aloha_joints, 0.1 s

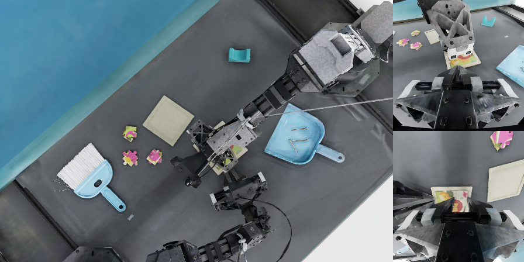R joints -6 30 4 -7 55 -3, 71 -20 18, 12 0 -99, 99 2 12, 35. L joints -23 44 2 67 73 -134, -10 -14 16, 84 -28 -47, -31 -95 0, 0. Camera -37 123 1396, 12 -10 -99, -67 -74 0
[-0.407, 0.774, 0.029, 1.165, 1.276, -2.341, 0.00, -0.097, 0.530, 0.070, -0.128, 0.968, -0.053, 0.52]

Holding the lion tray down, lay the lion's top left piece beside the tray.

[-0.406, 0.779, 0.026, 1.152, 1.275, -2.337, 0.00, -0.022, 0.521, 0.095, -0.302, 0.965, 0.107, 0.50]
